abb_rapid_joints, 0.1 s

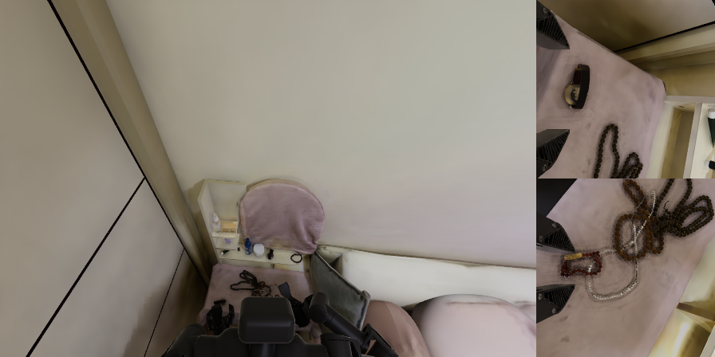R joints -6 -48 40 -134 -82 60 -51, 285 -99 41, 37 26 -89, 57 -82 0, 37. L joints 48 36 -23 -138 38 10 60, 224 225 51, 69 24 -68, 34 -94 1, 89. Camera -56 3 1339, 69 3 -72, 8 -100 4
T_ROB_R: MoveAbsJ [-6.4,-48.1,39.8,-133.8,-81.5,60.5,-50.7], vmax, fine, tool0;
T_ROB_R: g_MoveTo 37.3;
T_ROB_L: MoveAbsJ [48.2,36.0,-23.5,-138.4,38.0,9.7,60.2], vmax, fine, tool0;
T_ROB_L: g_MoveTo 89.1;

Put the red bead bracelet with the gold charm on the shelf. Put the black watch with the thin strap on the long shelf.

T_ROB_R: MoveAbsJ [-8.4,-48.8,40.6,-133.6,-80.0,62.8,-47.0], vmax, fine, tool0;
T_ROB_R: g_MoveTo 38.4;
T_ROB_L: MoveAbsJ [47.7,36.5,-22.7,-138.1,39.1,10.1,59.4], vmax, fine, tool0;
T_ROB_L: g_MoveTo 90.2;
